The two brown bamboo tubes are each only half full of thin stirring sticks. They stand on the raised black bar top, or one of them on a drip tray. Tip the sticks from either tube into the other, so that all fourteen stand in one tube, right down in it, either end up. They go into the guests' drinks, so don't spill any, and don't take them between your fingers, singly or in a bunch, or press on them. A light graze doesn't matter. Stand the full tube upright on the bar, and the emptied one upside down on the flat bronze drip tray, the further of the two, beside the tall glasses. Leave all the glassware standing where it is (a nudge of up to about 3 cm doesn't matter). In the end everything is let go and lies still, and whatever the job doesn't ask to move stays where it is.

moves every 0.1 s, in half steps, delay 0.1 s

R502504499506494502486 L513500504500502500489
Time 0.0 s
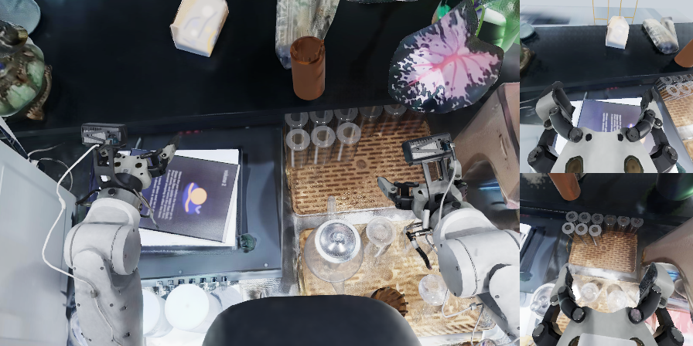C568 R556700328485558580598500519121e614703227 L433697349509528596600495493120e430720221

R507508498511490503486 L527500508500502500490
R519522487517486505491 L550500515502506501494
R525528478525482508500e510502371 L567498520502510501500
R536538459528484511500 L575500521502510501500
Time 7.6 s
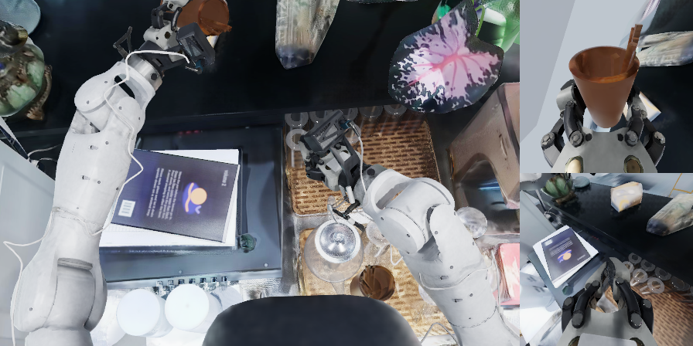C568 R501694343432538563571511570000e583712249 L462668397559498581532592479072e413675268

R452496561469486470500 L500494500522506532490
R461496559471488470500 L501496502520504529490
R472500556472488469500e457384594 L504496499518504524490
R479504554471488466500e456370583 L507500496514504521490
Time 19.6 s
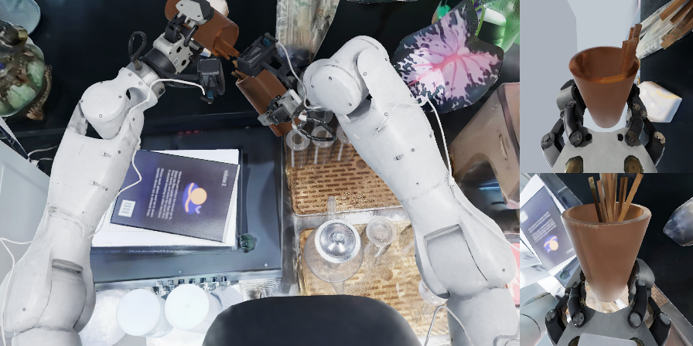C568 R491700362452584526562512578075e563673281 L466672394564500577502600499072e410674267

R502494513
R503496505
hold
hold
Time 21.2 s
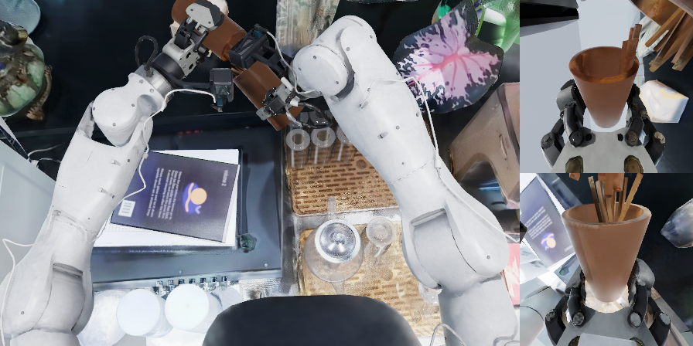C568 R491698362455586523562511578075e558664283 L471673391563499578490599509072e408675266

R508506509507502504490 L517502486509502511490
R502506509508504509490 L515502492510502514490
R493512510512504514490 L514492496516504517490
R489514515519504520490 L515484498519504520490
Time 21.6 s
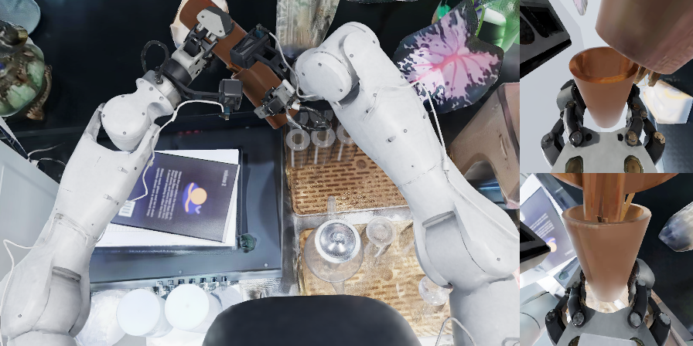C568 R490698365451581531563509577075e564667282 L474672389565498576481596518072e407674265

R488516519522504525490e552546487 L515478500520504523490
R488518519522504525490e548546485 L515478500520504523490
R490516520522506523490 L516480501522504523490
R485516521524506524490 L519480499523506526490
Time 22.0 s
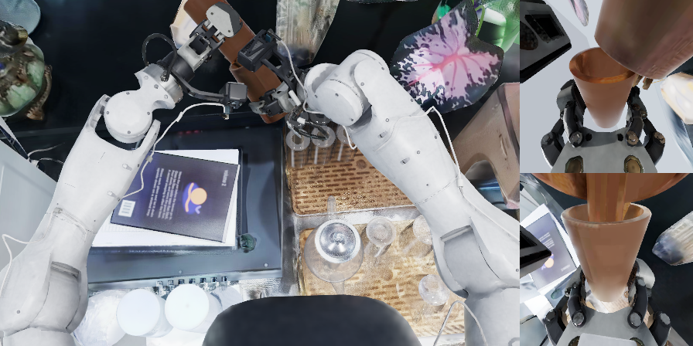C568 R487700371437561548564506576075e572677279 L477667389568498573464586536072e408670267

R485512523524504524490 L518480497523506526490
R485512521522504523490 L516480496524504524490
R487508521520504523490 L516484496523504522490
R487508521519504520490 L516488496521504521490
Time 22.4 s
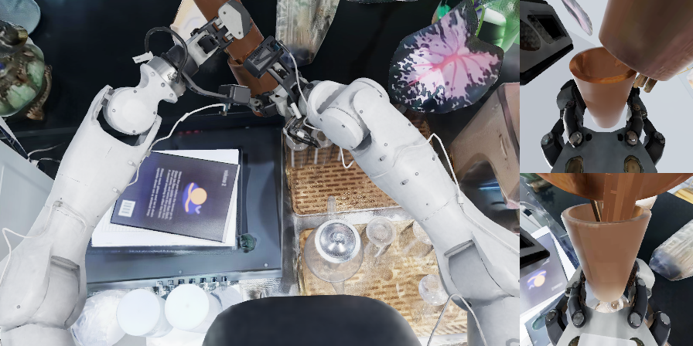C568 R483700375430543558565505576075e574684277 L480663388571497570453573550072e409667268

R492508519514504517490 L513490498518502516490
R494506513511504512490 L509492498513502512490
R496504505506502506490 L504498499506502506490
hold
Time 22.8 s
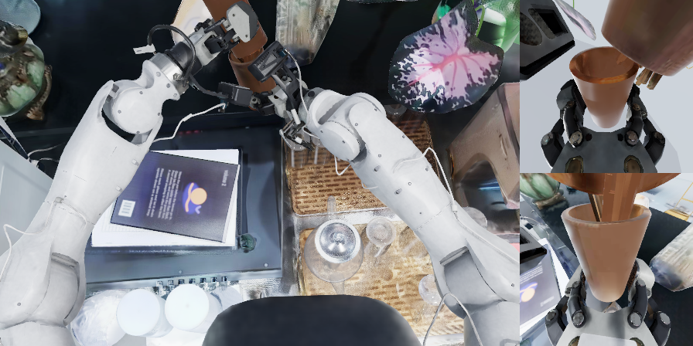C568 R482701378429531563567503574075e574688275 L482661388573496569448563558072e409666269

L499504502
L499504502
hold
hold
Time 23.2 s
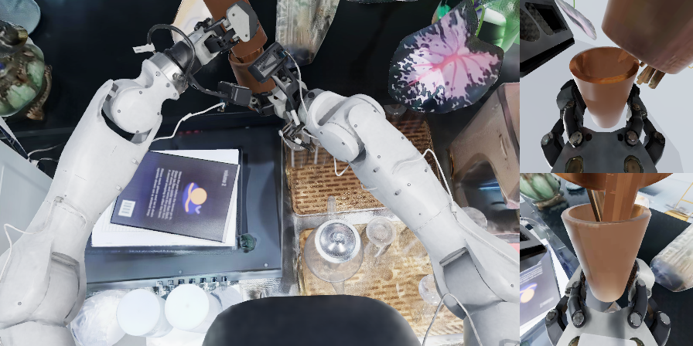C568 R482701378429531563567504574075e574688275 L482661388572496569448563558072e409665269

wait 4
R498498506503500503490 L502492499505500506490
R495498511508502509490 L504484499510500509490
R491500516514504515490 L509468497517504513490
R488502519520504517490 L512460495523504520490
R487508521518504516490 L510460488525502522490
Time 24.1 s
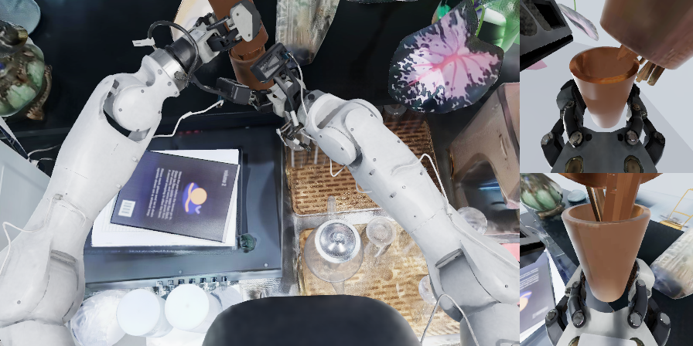C568 R481699382428516567568502573075e571690274 L484657388574496567443550565072e408662269

R487510521518504516490 L506462479525502522490e476450495
R492512514511502512490 L484474464523498520490e448450478
R496518507505500506490 L465488452522494523490
R499516504503500503490 L450502439521490521490
